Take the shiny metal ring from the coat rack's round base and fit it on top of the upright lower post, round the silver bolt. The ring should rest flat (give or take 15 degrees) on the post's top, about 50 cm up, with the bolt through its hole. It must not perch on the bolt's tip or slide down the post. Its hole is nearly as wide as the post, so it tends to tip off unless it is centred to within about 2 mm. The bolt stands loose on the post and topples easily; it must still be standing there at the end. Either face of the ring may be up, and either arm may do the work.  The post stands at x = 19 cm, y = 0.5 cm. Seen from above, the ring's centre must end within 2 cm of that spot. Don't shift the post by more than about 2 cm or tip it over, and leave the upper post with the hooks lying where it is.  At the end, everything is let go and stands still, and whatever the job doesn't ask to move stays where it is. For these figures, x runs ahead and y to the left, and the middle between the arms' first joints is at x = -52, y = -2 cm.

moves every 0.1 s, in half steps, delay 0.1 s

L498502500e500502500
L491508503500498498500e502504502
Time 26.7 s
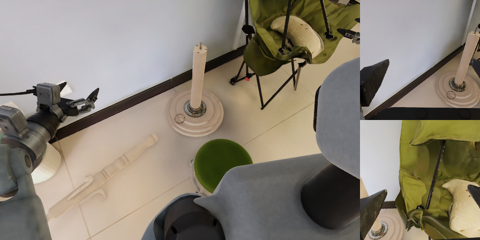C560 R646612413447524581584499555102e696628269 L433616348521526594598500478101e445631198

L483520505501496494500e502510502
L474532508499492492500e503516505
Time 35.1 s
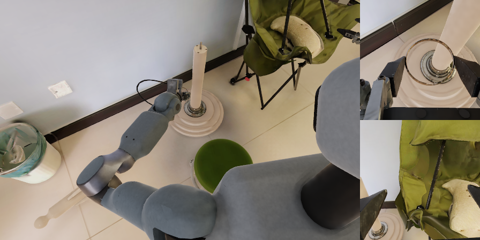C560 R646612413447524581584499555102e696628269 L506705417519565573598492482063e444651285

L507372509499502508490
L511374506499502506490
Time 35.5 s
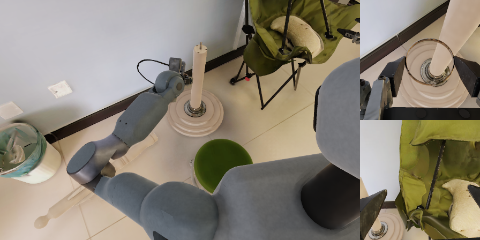C560 R646612413447524581584499555102e696628269 L508681418518568571598495481063e440638292

L498370510499500508490
L506376513499500508490
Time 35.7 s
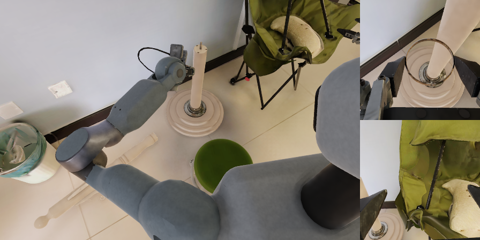C560 R646612413447524581584499555102e696628269 L508671418516569570598496481063e439629296

L511378518499500508490e499364540
L521394530e515380543
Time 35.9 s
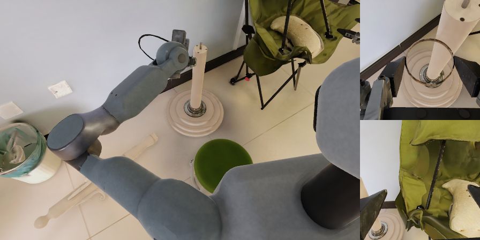C560 R646612413447524581584499555102e696628269 L510659419515570569598497481063e438617300

L523408542
L533440544
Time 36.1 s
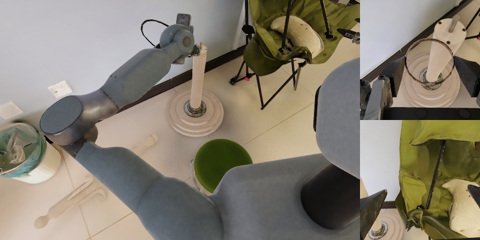C560 R646612413447524581584499555102e696628269 L514647423514571569598499481063e441605306

L537458547e540442543
L521480530e524444524
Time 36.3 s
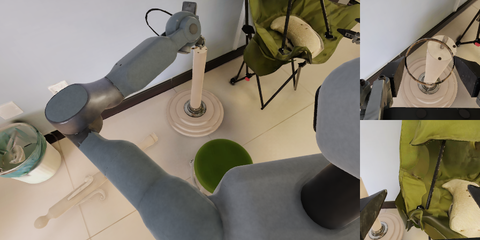C560 R646612413447524581584499555102e696628269 L519642428515571569598499480063e444600310

L517494533
L528508541
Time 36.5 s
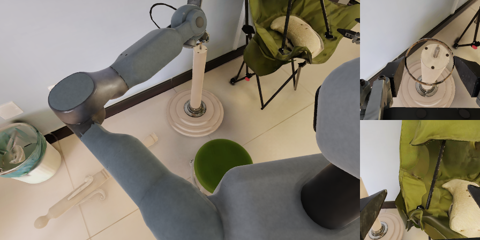C560 R646612413447524581584499555102e696628269 L520641431514570570598500481063e448596314

L535528536e538476530
L520542528e525472518
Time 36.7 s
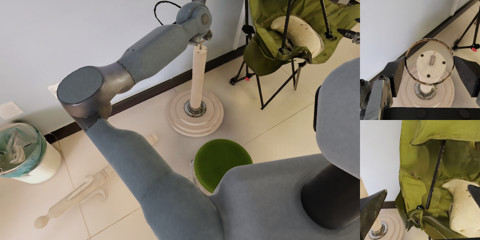C560 R646612413447524581584499555102e696628269 L526643434515570570598499480063e451594316

L499532516
L499528508
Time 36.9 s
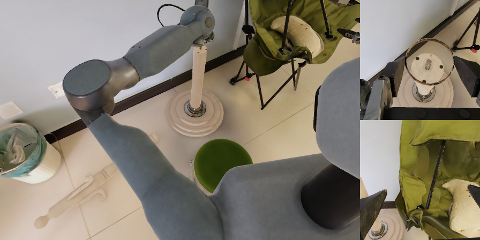C560 R646612413447524581584499555102e696628269 L526647436514571569598500481063e453593318

L499528506
L502536502e506478501
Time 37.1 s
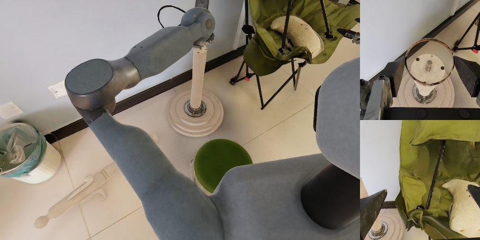C560 R646612413447524581584499555102e696628269 L526649437514570570598500481063e454592318

L500526502e508466501
L491514503
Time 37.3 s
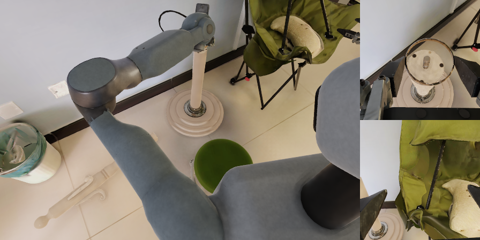C560 R646612413447524581584499555102e696628269 L527652437514570569598499481063e454591318

L493514503
L498518500
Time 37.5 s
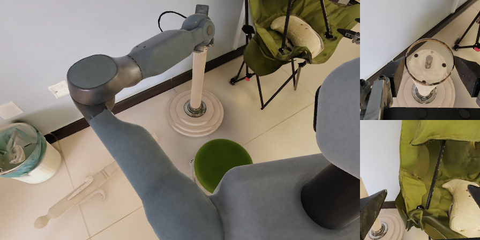C560 R646612413447524581584499555102e696628269 L526653437514570570598500481063e454590318

L498520500e506482501
L498520500e506476501
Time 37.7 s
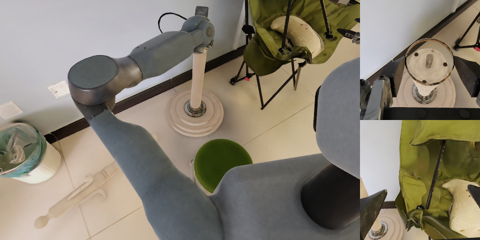C560 R646612413447524581584499555102e696628269 L527655437514570570598499481063e455589319

L496512501
L498506500
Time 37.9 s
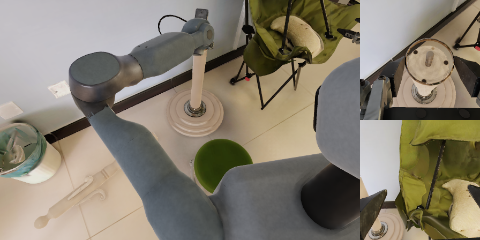C560 R646612413447524581584499555102e696628269 L526656437514571570598500481063e455588319

hold
hold
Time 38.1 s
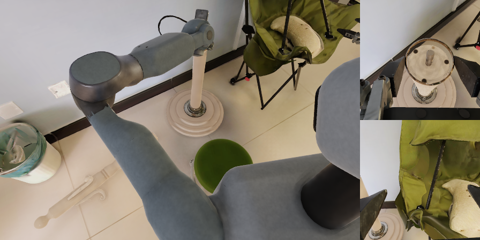C560 R646612413447524581584499555102e696628269 L526656437514570570598500481063e455588319

hold
L498508502
L498512502
L500514502
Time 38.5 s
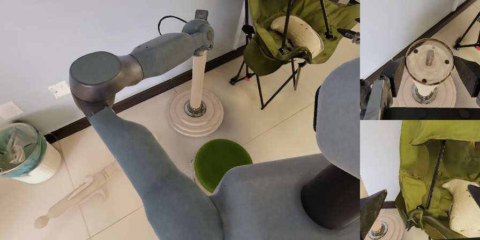C560 R646612413447524581584499555102e696628269 L526657437514570570598500481063e456588319

L498510502
L498506502e506482501
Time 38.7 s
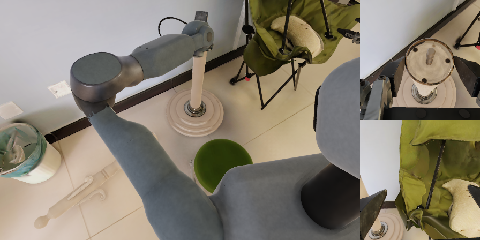C560 R646612413447524581584499555102e696628269 L527658437514571570598500481063e456588319

L498504502500500500508e506476499
L496502499
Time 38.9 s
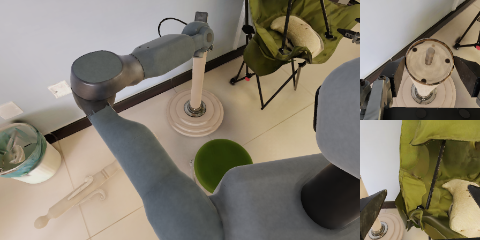C560 R646612413447524581584499555102e696628269 L527658437514570570598499481063e456586319

L496502499
hold
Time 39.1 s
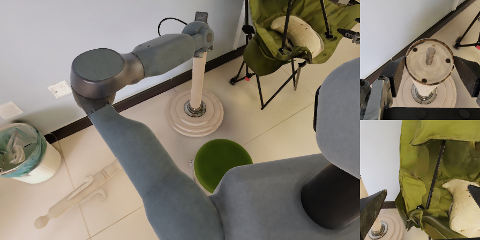C560 R646612413447524581584499555102e696628269 L526658437514570570598500481063e457585319

hold
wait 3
L500502500500500500518
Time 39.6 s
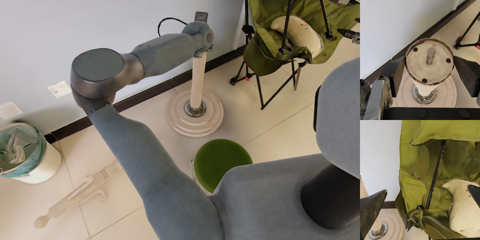C560 R646612413447524581584499555102e696628269 L526659437514570570598500481063e457585319

L500502500500500500518
L500500500500500500514
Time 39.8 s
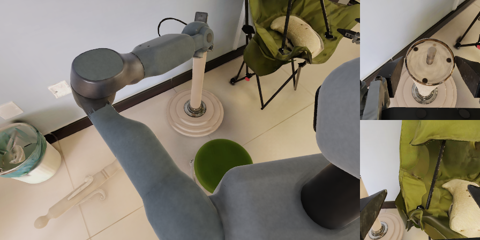C560 R646612413447524581584499555102e696628269 L526659437514571570598500481077e457585319

hold
hold
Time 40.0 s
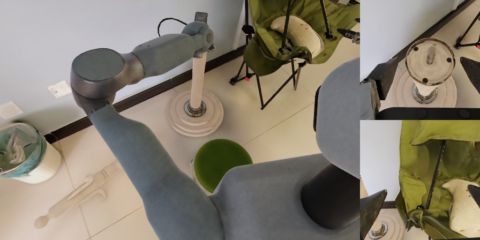C560 R646612413447524581584499555102e696628269 L526659437514571570598500481081e457585319

hold
hold
L499484492500500500520
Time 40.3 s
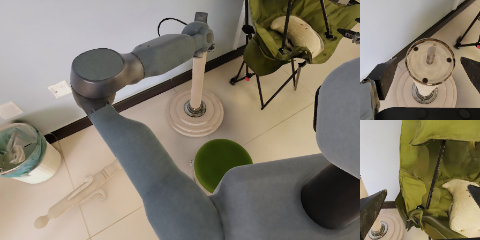C560 R646612413447524581584499555102e696628269 L526659437514571570598500481081e456585319

L497468481500500500520
L495438467502500500514
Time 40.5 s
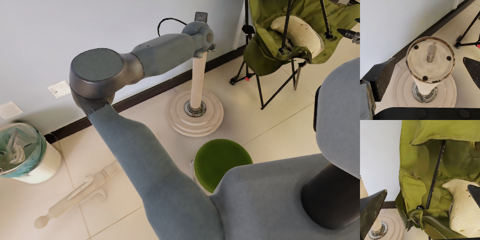C560 R646612413447524581584499555102e696628269 L525657435513571569598500481097e455584318

L495420457
L498412453
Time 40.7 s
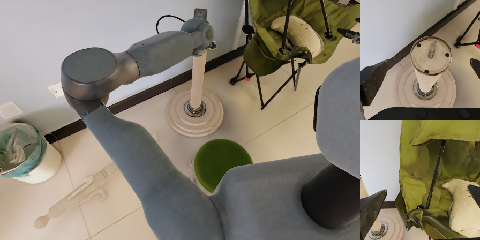C560 R646612413447524581584499555102e696628269 L524650431513571569598500482100e453581314

L498414453e479446456
L501448472e490460472
